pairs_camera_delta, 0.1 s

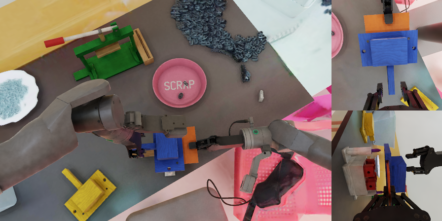R 69 97 771, -99 11 2, -5 -32 -95, 3. L -60 81 710, 22 30 93, 7 94 -32, 35. Camera 855, -6 -32 -95

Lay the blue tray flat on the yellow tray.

R: position x=-1 y=+1 z=+4 rotation rx=+0.0 ry=-0.2 rz=+0.1 grip=-3 | L: position x=+0 y=+1 z=+1 rotation rx=-0.2 ry=+0.0 rz=+0.1 grip=+1
